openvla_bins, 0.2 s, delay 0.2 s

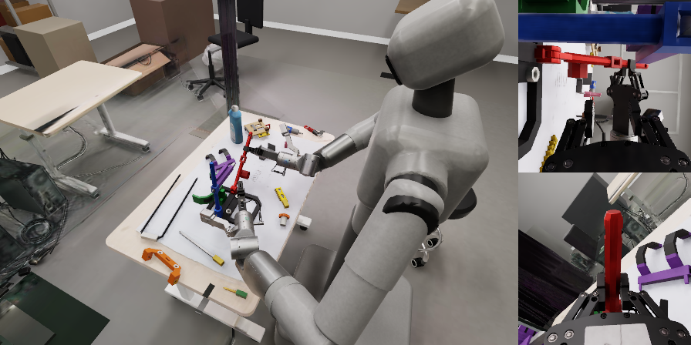R -47 -92 1121, -92 -28 28, 26 11 96, 14. L -66 58 992, -12 -60 79, -3 -80 -60, 35. Camera 844, 0 -72 -69

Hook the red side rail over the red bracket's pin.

124 128 114 149 133 121 0 128 128 128 128 128 128 129
